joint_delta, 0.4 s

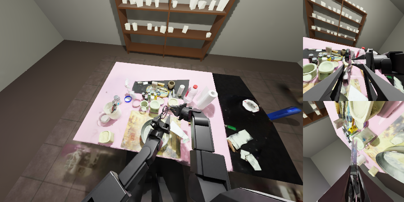R joints 3 -5 -10 -93 -78 -42 54, 486 -113 215, 56 66 -51, -68 2 -73, 17. L joints -15 -2 -41 91 15 13 14, 409 -59 275, 90 -43 -5, -39 -86 33, 45. Torso joints 0. Base. Camera 219 24 776, 50 0 -87, 0 -100 0

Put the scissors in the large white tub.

R503505502493498498498483 L508505510490504502501455 B500500500
